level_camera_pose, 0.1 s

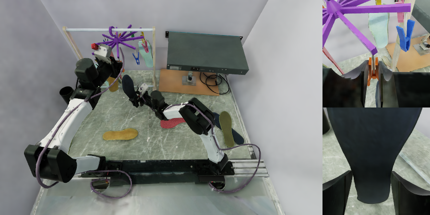R -155 731 530, -85 2 52, 52 -7 85, 58. L -191 488 546, 40 1 92, 92 0 -40, 13. Camera 856, 2 85 52, 100 -2 0
R461683382415502552552493585058 L452622387540501592592500460013

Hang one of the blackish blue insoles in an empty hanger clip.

R461681383414499552552492585017 L452623387540502592592499460000
